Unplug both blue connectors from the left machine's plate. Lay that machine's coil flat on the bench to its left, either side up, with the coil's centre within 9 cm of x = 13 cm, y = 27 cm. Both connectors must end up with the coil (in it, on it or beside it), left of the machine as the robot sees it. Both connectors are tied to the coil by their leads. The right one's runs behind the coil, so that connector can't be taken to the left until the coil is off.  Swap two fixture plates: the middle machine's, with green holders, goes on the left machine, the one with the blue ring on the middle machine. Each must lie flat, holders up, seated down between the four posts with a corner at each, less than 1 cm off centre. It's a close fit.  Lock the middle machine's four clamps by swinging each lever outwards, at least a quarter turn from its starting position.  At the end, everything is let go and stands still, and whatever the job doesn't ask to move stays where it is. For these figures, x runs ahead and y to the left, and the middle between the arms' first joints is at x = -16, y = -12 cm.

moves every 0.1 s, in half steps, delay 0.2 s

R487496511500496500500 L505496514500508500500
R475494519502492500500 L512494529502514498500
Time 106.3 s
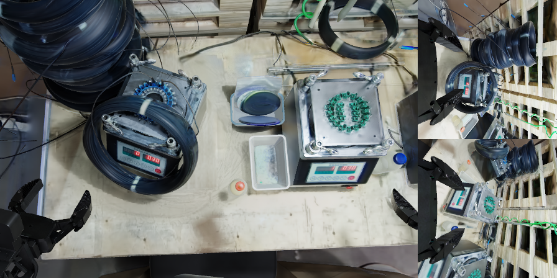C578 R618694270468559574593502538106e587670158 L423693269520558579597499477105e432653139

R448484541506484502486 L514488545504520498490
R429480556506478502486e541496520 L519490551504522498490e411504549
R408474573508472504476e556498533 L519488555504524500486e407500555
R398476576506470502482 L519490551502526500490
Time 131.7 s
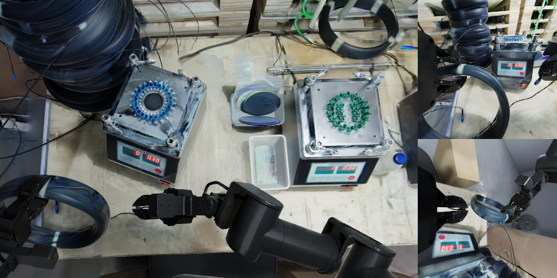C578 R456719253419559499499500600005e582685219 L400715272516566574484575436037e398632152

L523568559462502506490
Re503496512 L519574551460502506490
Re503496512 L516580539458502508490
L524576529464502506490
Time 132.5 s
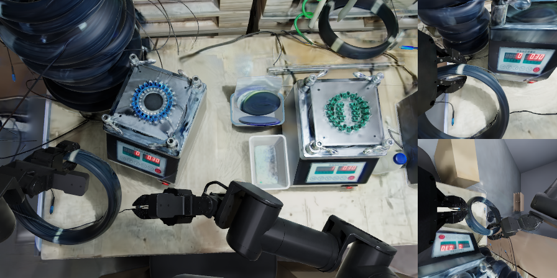C578 R456719253419559499499500600005e583684220 L407738292509593537478538410037e379634199

L500570504470500506490
L500574506470498506490
L498568502474498505490
L498568494476498505490
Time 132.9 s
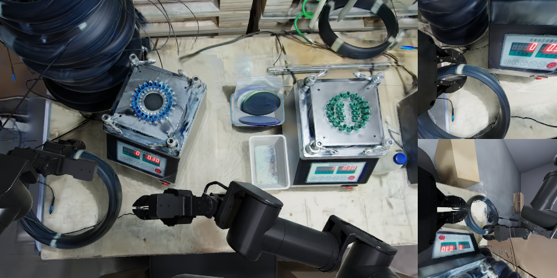C578 R456720253419559499499500600005e583684220 L407750294505598521477521405037e385649205

L497564488478498505490
L499560484478500505490
L497548482484500503490
L495538482492500500490
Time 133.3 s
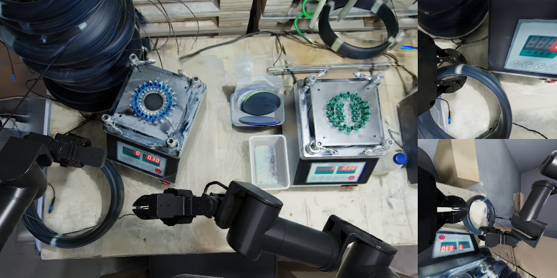C578 R456720253419559499499500600005e583684220 L407760296502600508477509403037e393660213

L495534480
L497536478494500502490
Re503496510 L495526478492500502490
Re503496510 L495518476492500502490
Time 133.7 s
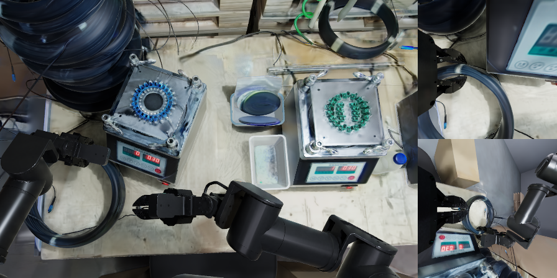C578 R456720253419559499499500600005e583684221 L407766297502600507477507403038e396663217

L493512476492500500490
L493512476494500500490
L493512476494500502490
L493510478494498502490
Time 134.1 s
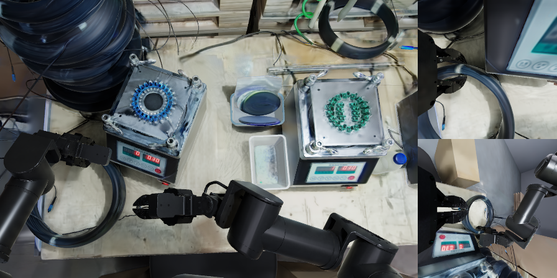C578 R456720253419559499499500600005e583684221 L408767297502600506477506403038e397664217

L493508482494500502490
L495504490
L498502496
hold
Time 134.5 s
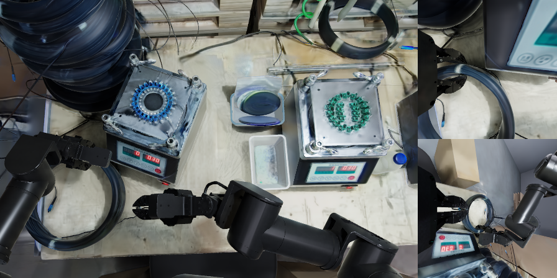C578 R456720253419559499499500600005e583684221 L407769295501600504477504403038e397664217

hold
L498500498500500500526
L498498500500500500526
L498498500500500500524
L508500500500500498510
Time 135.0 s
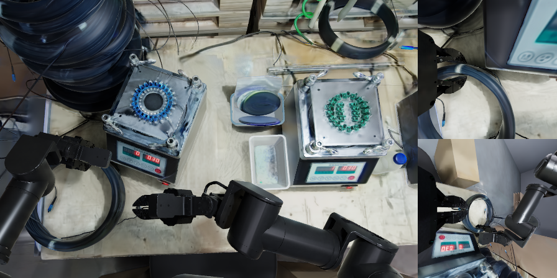C578 R456720253419559499499500600005e583684222 L406769294500600503477503403045e397664217

L508484500
L506470500
L500442500
L500424496
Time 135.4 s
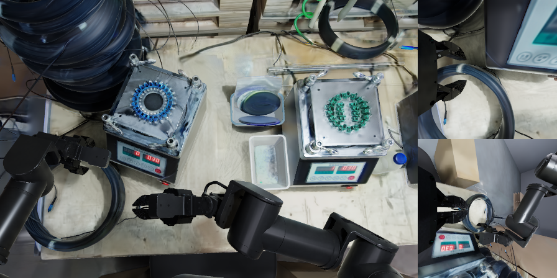C578 R456719253419559499499500600005e583684222 L407767294501600503476503403062e396662216

L515416481501494488500
L526420463501490476500
L538432434500484460491
L550440417499480450491
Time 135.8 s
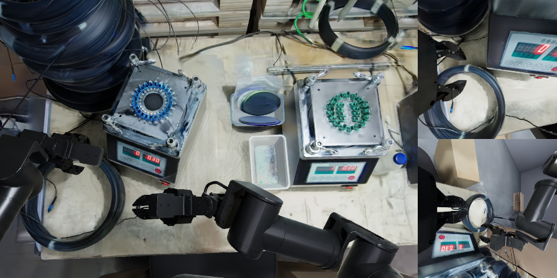C578 R456719253419559499499500600005e583684222 L409752292507600503480504402062e389655210

L549448403497480448487
L551448403497480448491
L549450399497478448489
L554448397497476446492
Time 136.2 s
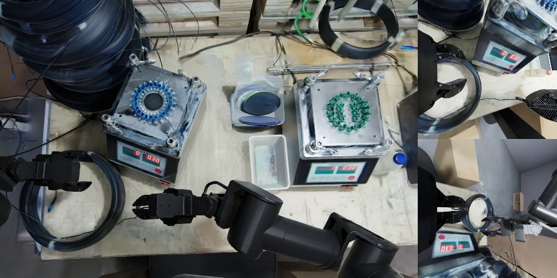C578 R456719253419559499499500600005e583684222 L419739277541591508497510401051e381640197

L552446397497474444489
L551446405497474444492
L556454427499476446490
L561466439501478448493
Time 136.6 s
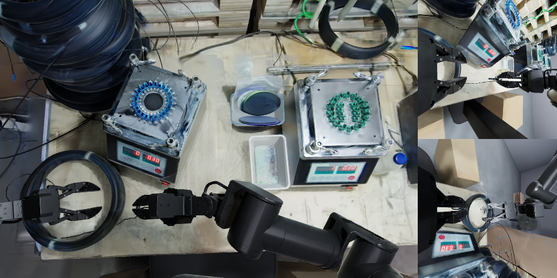C578 R456719253419559499499500600005e583684222 L431727258571569515515506401040e384638178

L569492472506484456495
L572514502508488464500
L561514521507494474500
L545510518505496482500
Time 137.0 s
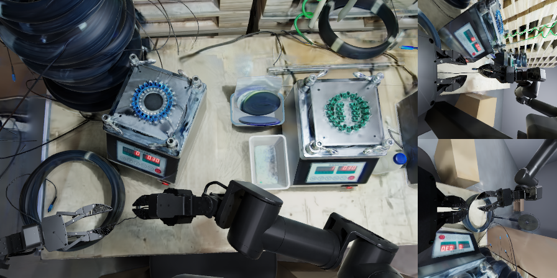C578 R456719253419559499499500600005e583684222 L443723249587542527529500404031e392645166

L521502513503496490500
L508502504
hold
hold
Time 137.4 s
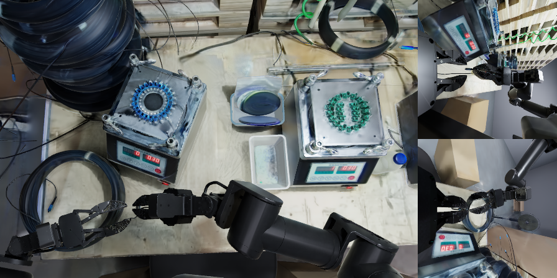C578 R456719253419559499499500600005e583684222 L450725251590531530532500405031e397654167

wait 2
L512502505
L523506509
L533510510
L535510512
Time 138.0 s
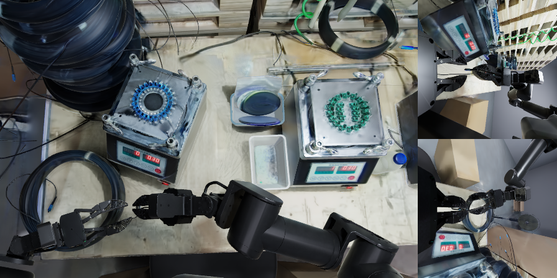C578 R456720253419559499499500600005e583684222 L452725252590531531532500405031e398655168

L533510512
L529508510
L516504505500500500470
L506502502500500500470
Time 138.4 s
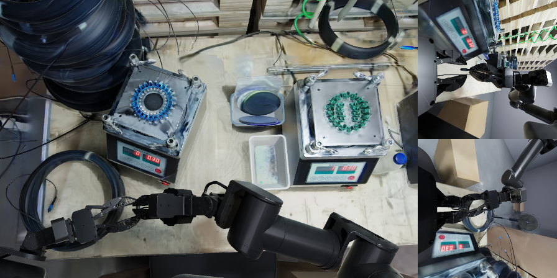C578 R456720253419559499499500600005e583684222 L458727254590531531532500405031e400658168

L502502502500500502478
L502500500500502502492
L502500500500500500492
L502500500500500500492
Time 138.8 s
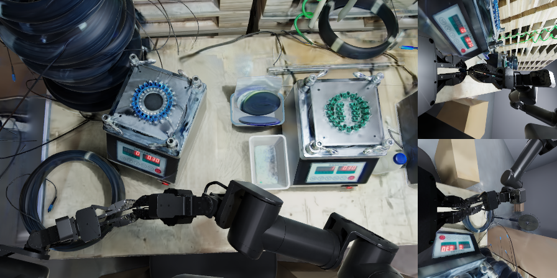C578 R456720253419559499499500600005e584684222 L459728254590531531532500405009e400659168

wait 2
R498498500500500500521
R500498500500500500521
R500498500500498500517
R504502500500498500507
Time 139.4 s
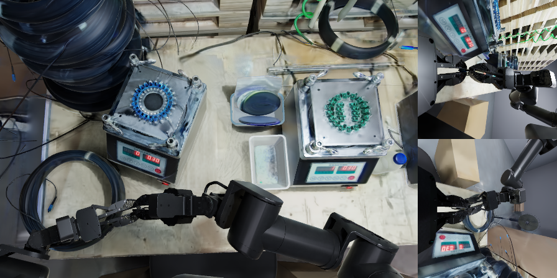C578 R456719253419559499499500600013e584684222 L459728254590531530532500405009e400658168

R516494499
R528486498
R542476500502500498500 L484504503498498506492
R552472499504498500500 L470510506497498510492
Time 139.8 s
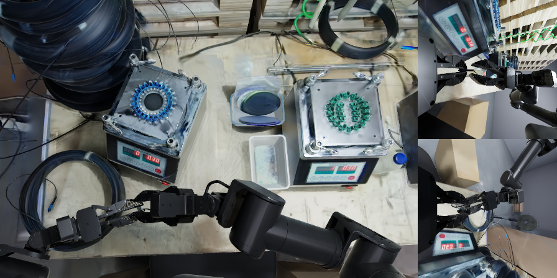C578 R458718253419558499498499600025e586683222 L460728254590531530532500405009e400658168

R556474501524488503500 L439522511491496523492
R556480505546478505500 L417532515486492531492
R558486501556472505500 L403534515484490537492
R560490503558472505500 L403538513484490539492
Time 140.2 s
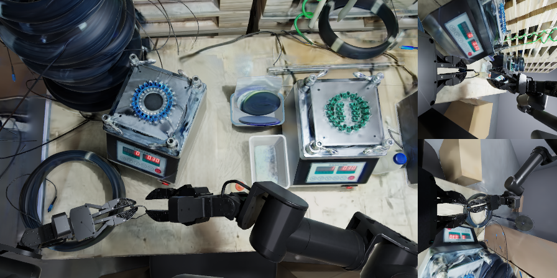C578 R467712255417556503494486599025e597679222 L452731256585542531535498406009e397654169

R560492503556472505500 L401536515484492539492
R562494505556474503500 L399536516482492537492
R565494508558474503500 L399536518482490539492
R562494507556474503500 L399536516484490539492
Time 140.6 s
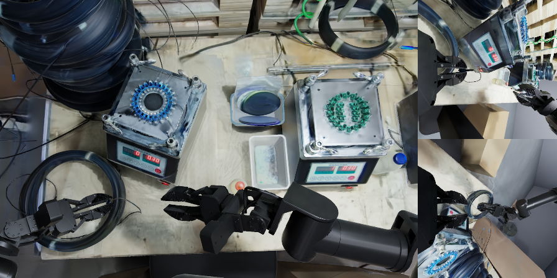C578 R478708256413549509478445581025e614667222 L433739259569566530542497409009e391646171

R561496511554476503500e543452486 L405538515484492539492
R559494511552476503500e535458486 L405544515482490539492
R547498509538484502500 L431546514484492533493
R534502508524490501500 L452552509485492527492
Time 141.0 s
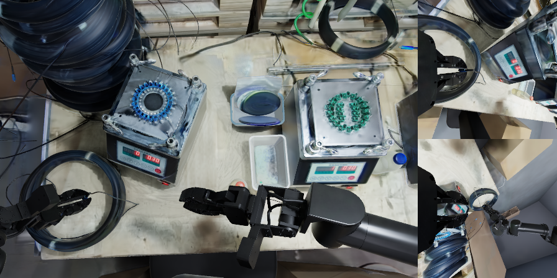C578 R489704258409540512469416545025e624656221 L413747262546585525549498413009e386642176

R516502505512496501500 L472558504487494523492
R508504506 L482560503487494521492
R502504502 L490560503487494519492
R502504502 L494558504489492519492
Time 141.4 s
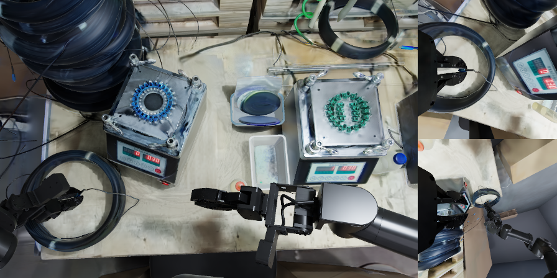C578 R494704259408536512468410530025e627652220 L405758263529594517554499416009e384644184

R502504500 L496552504491494517492
R502504500 L498544502493496512492
R502504500 L496522502496496508492
L496508500
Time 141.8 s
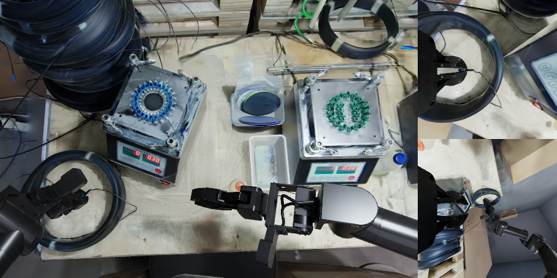C578 R494704259408536512468410529025e627652220 L404769263517598511557499418009e387652190

L492500502
L492502502
L494502500
L494500500
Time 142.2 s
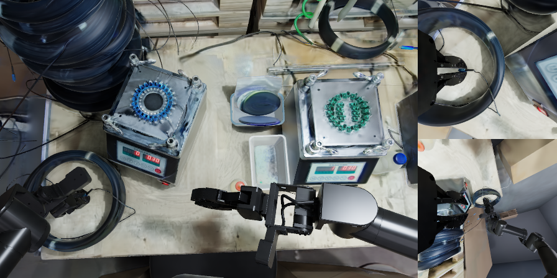C578 R494704259408537512468410530025e628652220 L405770263515598510558500419009e389654191

L494500498
L496500500
hold
hold
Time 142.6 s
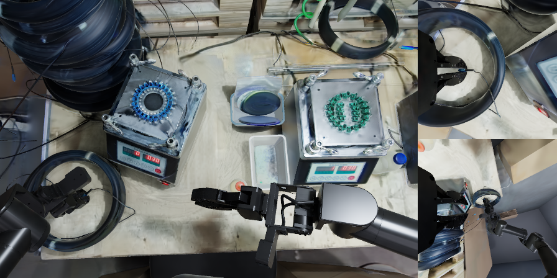C578 R494704259408537512468410530025e628651220 L404770263514598510559500419009e389655191

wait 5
R518498505502502498500 L500500500500500500522
R535496512504506498500 L500500498500500500522
R567490524510514499500 L500498498500500500519
R592488529514520499500 L500498498500500500508
R618490536516526495500 L500482500
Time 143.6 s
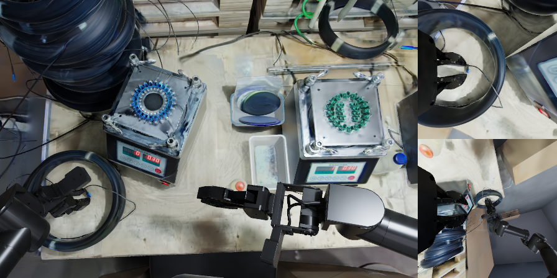C578 R500704261409537516468410529025e630646218 L404770263514598510559500419026e389654191

R626486535516526497500 L500468500
R630490535516526495500 L500440502
R632494535516528495500 L502420500
R626498529516530497500 L510410505514510501500
